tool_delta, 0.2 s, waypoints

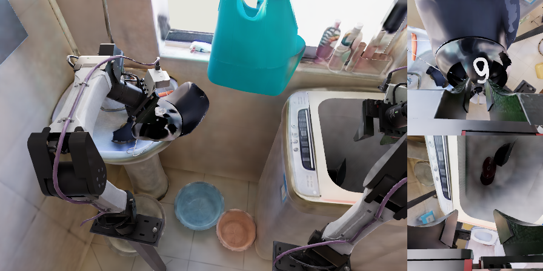R 480 614 443, -12 91 39, 99 16 -7, 77. L -158 601 517, 61 75 24, 40 -3 -92, 28. Camera 1288, 0 80 59, 100 0 0

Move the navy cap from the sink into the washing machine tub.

R498460459512507501501 L562497510499517527472
